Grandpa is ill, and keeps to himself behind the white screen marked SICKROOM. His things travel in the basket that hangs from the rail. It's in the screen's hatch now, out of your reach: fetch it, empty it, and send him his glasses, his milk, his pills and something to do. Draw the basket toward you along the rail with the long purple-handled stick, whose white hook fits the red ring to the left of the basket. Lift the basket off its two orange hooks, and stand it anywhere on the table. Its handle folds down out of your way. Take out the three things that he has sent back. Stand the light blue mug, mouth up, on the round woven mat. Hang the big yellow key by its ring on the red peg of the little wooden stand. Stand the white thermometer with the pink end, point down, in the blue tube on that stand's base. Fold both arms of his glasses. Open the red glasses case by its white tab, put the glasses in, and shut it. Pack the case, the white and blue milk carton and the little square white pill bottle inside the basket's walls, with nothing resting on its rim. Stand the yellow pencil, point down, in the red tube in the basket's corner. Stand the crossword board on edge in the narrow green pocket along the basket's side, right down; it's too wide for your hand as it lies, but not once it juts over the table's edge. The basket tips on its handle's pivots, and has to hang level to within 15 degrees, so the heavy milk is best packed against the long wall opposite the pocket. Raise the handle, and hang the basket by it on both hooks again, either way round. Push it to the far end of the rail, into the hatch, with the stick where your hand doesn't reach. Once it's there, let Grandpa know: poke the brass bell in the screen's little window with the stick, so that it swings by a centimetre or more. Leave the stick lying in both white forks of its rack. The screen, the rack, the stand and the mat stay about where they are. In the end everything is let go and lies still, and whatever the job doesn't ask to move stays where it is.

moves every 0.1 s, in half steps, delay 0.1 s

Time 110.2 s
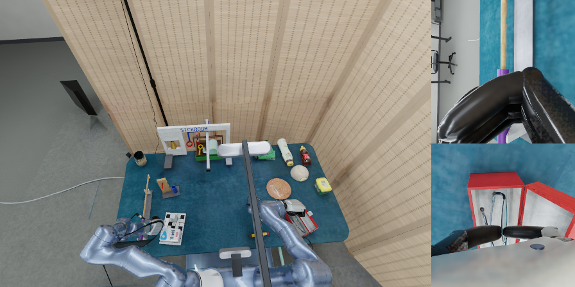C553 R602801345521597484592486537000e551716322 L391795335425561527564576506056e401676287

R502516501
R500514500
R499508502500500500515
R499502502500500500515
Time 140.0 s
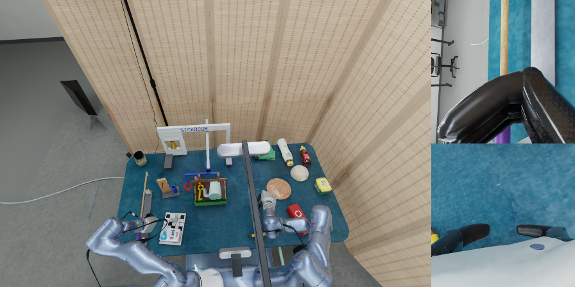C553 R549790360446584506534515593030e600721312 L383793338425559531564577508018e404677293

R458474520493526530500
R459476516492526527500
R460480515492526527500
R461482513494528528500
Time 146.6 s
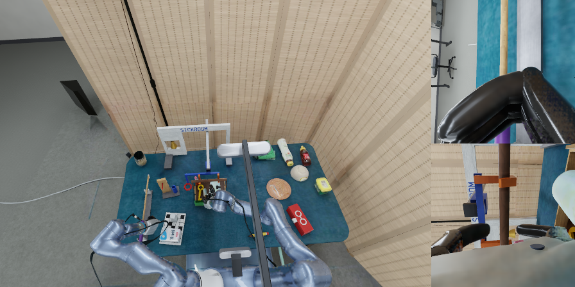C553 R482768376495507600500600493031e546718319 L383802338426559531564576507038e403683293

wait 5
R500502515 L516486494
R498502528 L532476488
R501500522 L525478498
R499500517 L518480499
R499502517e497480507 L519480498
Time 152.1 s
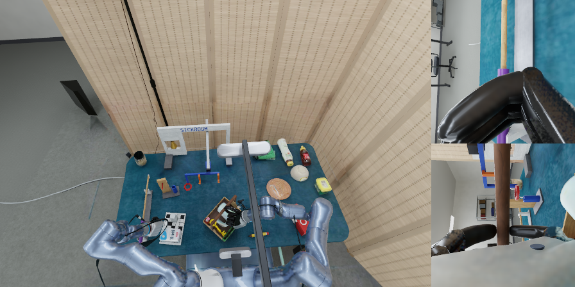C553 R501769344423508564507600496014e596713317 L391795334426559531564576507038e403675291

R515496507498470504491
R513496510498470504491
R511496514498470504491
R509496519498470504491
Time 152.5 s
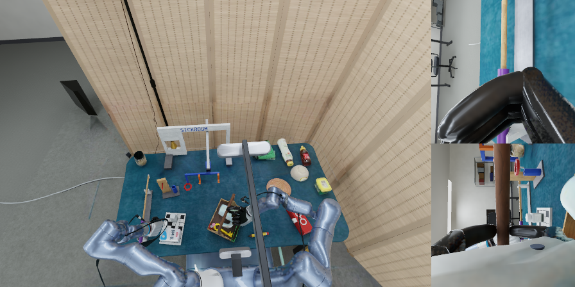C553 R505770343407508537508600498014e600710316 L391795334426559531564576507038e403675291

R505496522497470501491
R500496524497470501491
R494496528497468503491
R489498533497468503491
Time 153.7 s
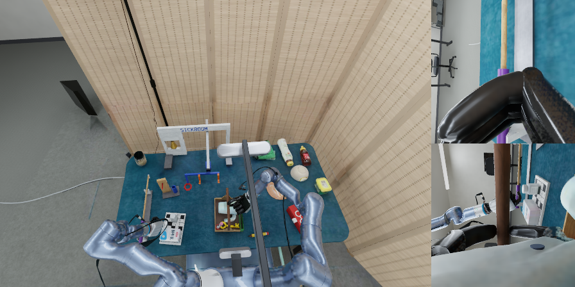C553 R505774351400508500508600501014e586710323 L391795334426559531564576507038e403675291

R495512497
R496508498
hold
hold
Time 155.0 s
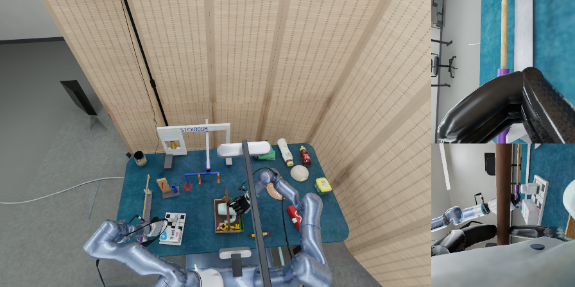C553 R505775351400507500507600500019e585711323 L391795334426559531564576507038e403675291

R500500500500500500509
hold
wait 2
R524498500
R548498500
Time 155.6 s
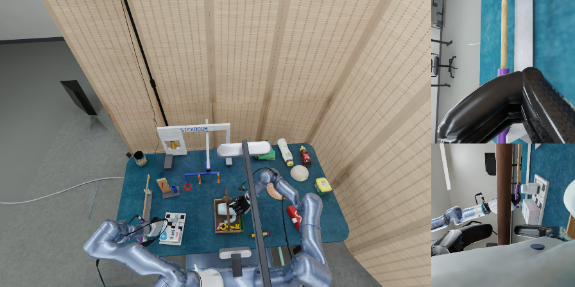C553 R506775351400507499507600500025e587711322 L391795334426559531564576507038e404675291

R546496506511496496500 L529490500501506494496
R530494507521490492500 L557480500500514487500
R517494506519488493500 L556480502500514487500
R511498505519488491500 L553482496501514489500
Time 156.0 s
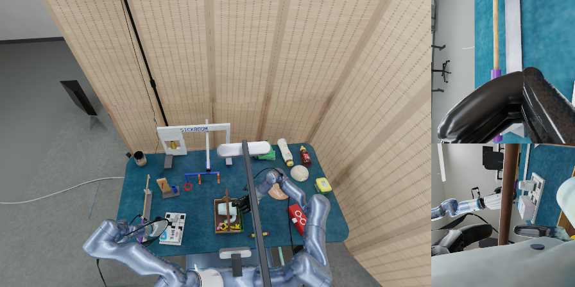C553 R513774351401510494510599510025e592709321 L400792334432564536570572503038e404672291

R506500507525486489500 L561480493500518487500
R500498504521486492500 L554484497501516487500
R502496505521486492500 L554486497501514487495
R502496505524486491500 L566488491502516486495
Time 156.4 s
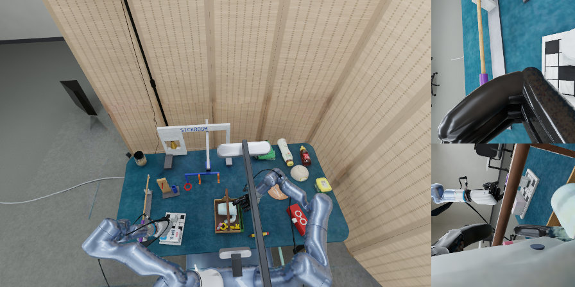C553 R513774352402518487514596526025e593706321 L411789333442570543575565495038e405670290

R500496504521488492500 L558490494501516487500
R501498503521486492500 L556492493501514487500
R500498504524484491500 L564492490502516486500
R500496504521486492500 L560494490502514486500
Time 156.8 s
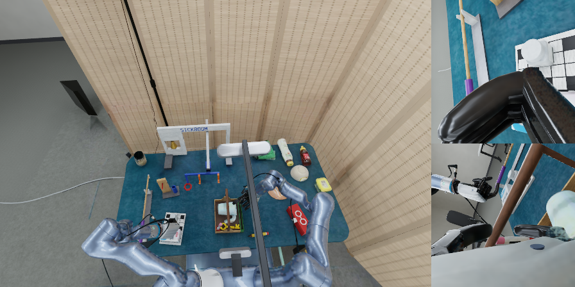C553 R513773353405526481516589542025e594704321 L424787331455574550580558487036e405670290

R500496504521486492500 L558494489501514487500
R502498505525484489500 L567494489502518486500
R501498503521486492500 L561494491502516486500
R499496502521486492500 L560494490502514486500
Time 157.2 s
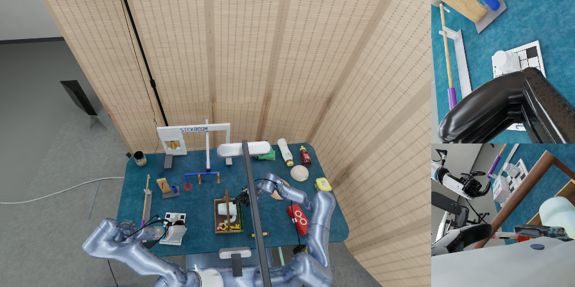C553 R513773354409534477516582555025e594701321 L434786330466576555583552481036e405671291

R500496504524486491500 L569492490502518486500
R500496504521486492500 L560494488501516487500
R501498503519486491500 L561492491501516487500
R500498504524484491500 L569492490500516485500
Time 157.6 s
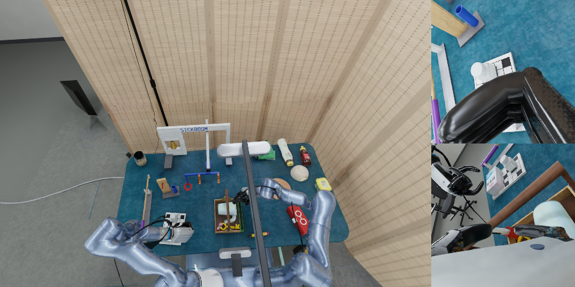C553 R513772355413542475515572568025e594700321 L446784328478578559585544472036e405673292

R499496502521486492500 L561492491502516486500
R500496500519486491500 L560494490502516486500
R501498503522484490500 L567494489502518486500
R503498503521486492500 L561494491501516487500
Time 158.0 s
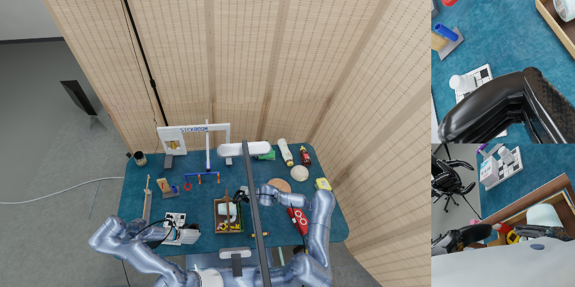C553 R513771355419552474511558581025e594698322 L460783326495578562586535462036e406677295

R503498503521486492500 L559494492501516487500
R503498503524486491500 L568492492503518484500
R502498501519488491500 L560492490504514486500
R500500500519486491500 L560492490503514488500
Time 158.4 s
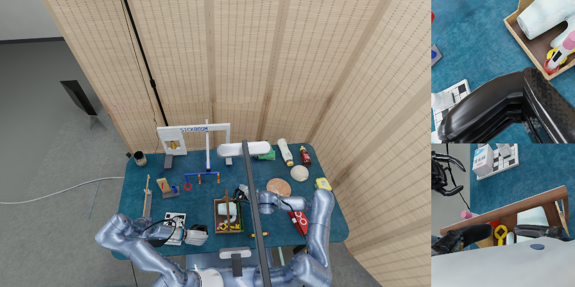C553 R514770356424560475506545589025e594698322 L471781324508577563584529455036e407681299

R499500502522486490500 L563494492501518487500
R500500500519486491500 L561492493501516487500
R499500497514488493500 L549494494501512489500
R500500500513490495500 L540494494502512492500
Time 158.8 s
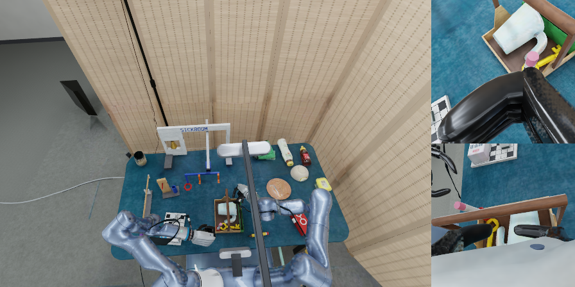C553 R514770357430568477499531595025e593699322 L483780323521575563581522446036e410685303

R500500500511492494500 L533496495501510494500
R500500500509494495500 L528496496501508494500
R500500500508496497500 L524496496501506494500
R500500500505496498500 L520498496500506496500
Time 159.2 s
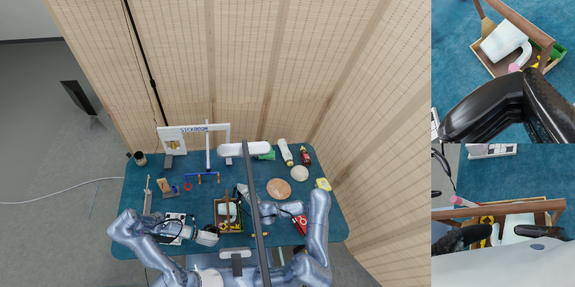C553 R514769357433571480496524597025e592699322 L489779323528573562579519442036e412688305

R501502498503496497500 L517498497501506498500
R500502500505496498500 L517498497501504498500
R501500503516490494500 L510500498
R501498503527482490500 L505500498
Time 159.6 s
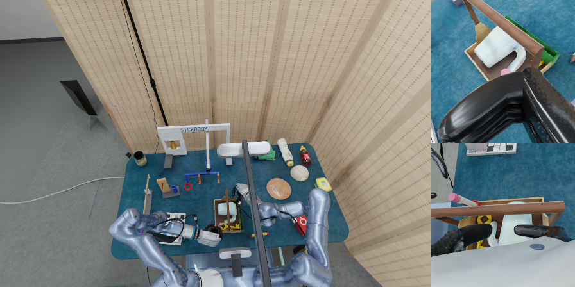C553 R514769358436574482492518598025e592700322 L491779322530573562578518440036e413688306

R502498501530480487500
R503500499530480487500
R501502498517488492500
R502504496
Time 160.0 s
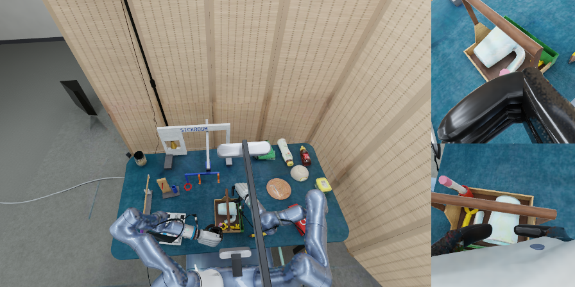C553 R514769358443581489481500598025e592702322 L491779322530573562578518440036e413689306

hold
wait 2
L507512510
L511524518
L509518515
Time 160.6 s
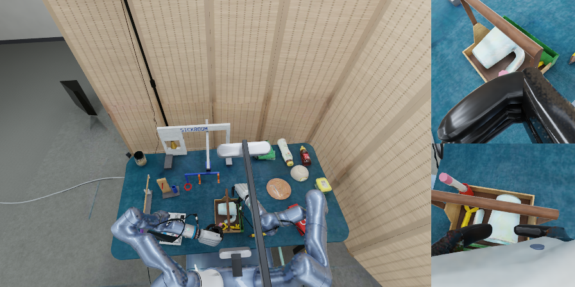C553 R514769358443582489481500598025e592703322 L492780324530573562578518440036e414690307

L508514512
L508514512
L508514510
L507510510
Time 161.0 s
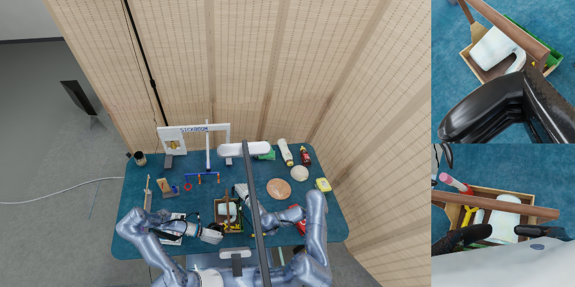C553 R514769358443582489481500598025e592703322 L494784326530573562578518440036e416694309

L504506506
L504506506
L503508508
L505510509
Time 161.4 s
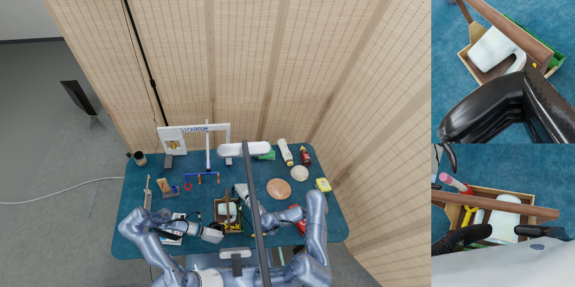C553 R514769358443582489481500598025e592703322 L495786328530573562578518440036e417696309

L504508506
L503502503499500497483
L501500503500500500483
hold
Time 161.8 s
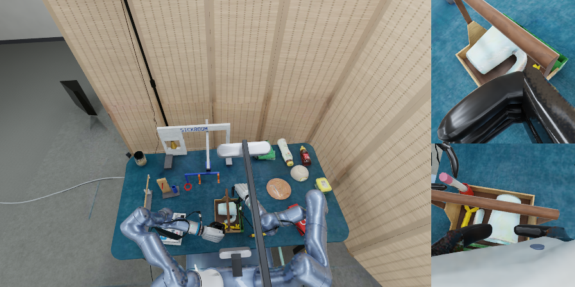C553 R514769358443582489481500598025e592703322 L495787329531573561578518440017e418698310

hold
hold
hold
hold
L499500502500500500484
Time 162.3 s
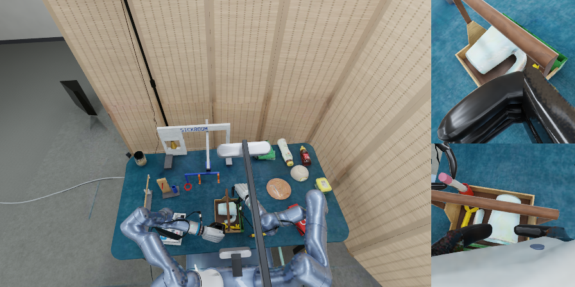C553 R514769358443582489481500598025e592703322 L495787329531573561578518440017e418697310

L500500500500500500484
L500500500500500500490
L500500500500500500490
L500500500500500500490
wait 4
L490486502493500486490
L480470504488500473490
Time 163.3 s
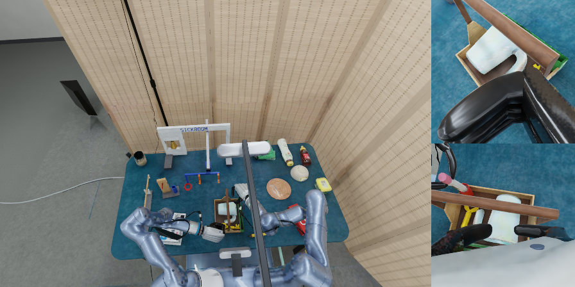C553 R514769358443582489481500598025e592703322 L495785330533572560578514440015e417698310

L480458500489500475490
L488448497492500483490
L487440505497496492490
L483436514499492497490
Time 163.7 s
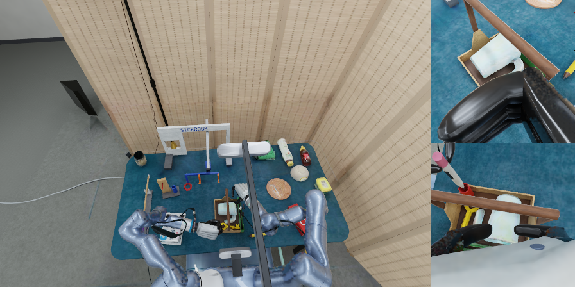C553 R514769358443582489481500598025e592703322 L491775330542571557580501440015e414698307

L465458532501482498490
L450482545500474500490
L450494541500474500490
L454492543500474500490
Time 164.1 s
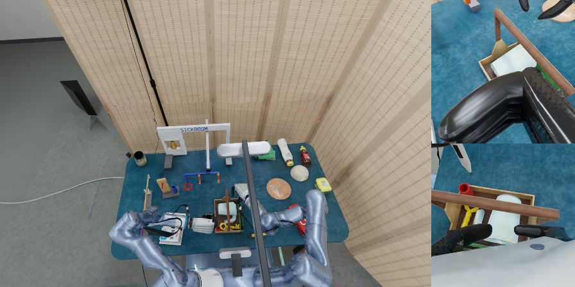C553 R514769358443582489481500598025e592703322 L484770336535571562587500451014e410693304

L450492545500472500490
L452492542500474500490
L453492540500474500490
L449492545500472500490
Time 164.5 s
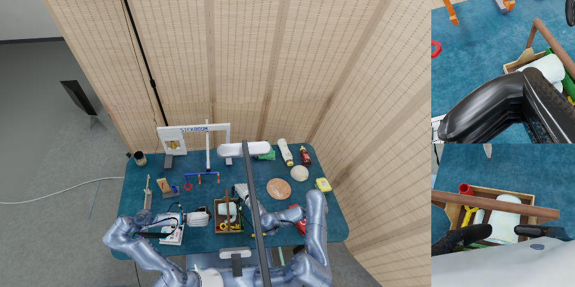C553 R514769358443582489481500598025e592703322 L473768346521571567595500470014e406691299

L452494542500474500490
L452494542500474500490
L449492545500472500490
L452494542500476500490
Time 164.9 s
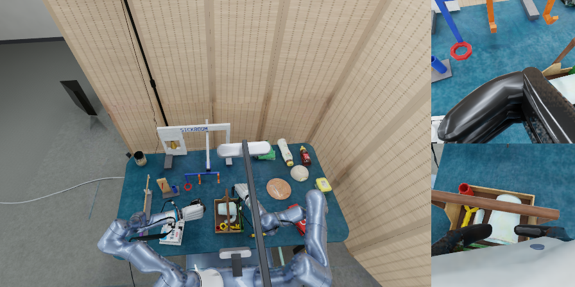C553 R514769358443582489481500598025e592703322 L465767354509571570599500487014e404690296

L452494542500476500490
L446494546500472500490
L450494541500474500490
L453496540500474500490
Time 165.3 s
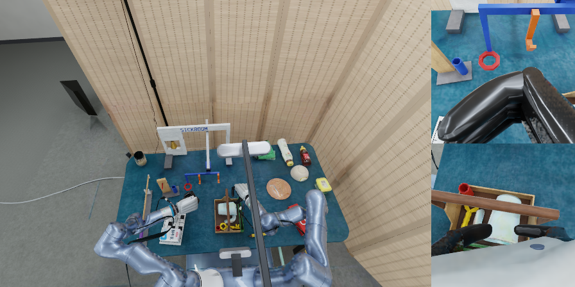C553 R514769358443582489481500598026e592703322 L453765364495571570600500507014e402689293

L449494545500472500490
L452496542500474500490
L452496542502474501490
L449498545500472500490
